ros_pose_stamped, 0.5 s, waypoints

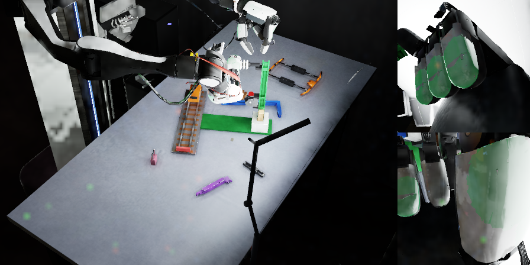R 471 107 242, 6 100 7, 0 -7 100, 21, tips 34 95 72, 35 48 77, 22 75 8, 38 73 -4, 53 71 -16. L 477 226 224, 37 -74 -56, 93 26 27, 23, tips 27 -98 78, 26 -48 80, 19 -74 16, 36 -73 4, 52 -73 -7. Camera 999 -866 1044, -40 59 -70, 83 56 0
right_pose: {position: {x: 0.4709, y: 0.1073, z: 0.2418}, orientation: {x: 0.023, y: 0.680, z: 0.733, w: 0.018}}
right_gripper: {position: 0.0214}
right_thumb: {thumb_x: 0.0339, thumb_y: 0.0951, thumb_z: 0.0719}
right_index: {index_x: 0.0348, index_y: 0.0483, index_z: 0.0767}
right_middle: {middle_x: 0.0217, middle_y: 0.0750, middle_z: 0.0083}
right_ring: {ring_x: 0.0381, ring_y: 0.0726, ring_z: -0.0044}
right_little: {little_x: 0.0533, little_y: 0.0708, little_z: -0.0161}
left_pose: {position: {x: 0.4773, y: 0.2261, z: 0.2242}, orientation: {x: 0.580, y: 0.665, z: -0.179, w: 0.435}}
left_gripper: {position: 0.0229}
left_thumb: {thumb_x: 0.0269, thumb_y: -0.0977, thumb_z: 0.0785}
left_index: {index_x: 0.0261, index_y: -0.0482, index_z: 0.0799}
left_middle: {middle_x: 0.0191, middle_y: -0.0738, middle_z: 0.0160}
left_ring: {ring_x: 0.0355, ring_y: -0.0733, ring_z: 0.0042}
left_little: {little_x: 0.0518, little_y: -0.0732, little_z: -0.0074}

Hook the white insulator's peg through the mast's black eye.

right_pose: {position: {x: 0.4709, y: 0.1072, z: 0.2417}, orientation: {x: 0.021, y: 0.679, z: 0.734, w: 0.020}}
right_gripper: {position: 0.0382}
right_thumb: {thumb_x: 0.0340, thumb_y: 0.0954, thumb_z: 0.0719}
left_pose: {position: {x: 0.4774, y: 0.2260, z: 0.2244}, orientation: {x: 0.580, y: 0.665, z: -0.179, w: 0.435}}
left_gripper: {position: 0.0291}
left_thumb: {thumb_x: 0.0270, thumb_y: -0.0971, thumb_z: 0.0784}
left_index: {index_x: 0.0261, index_y: -0.0483, index_z: 0.0799}
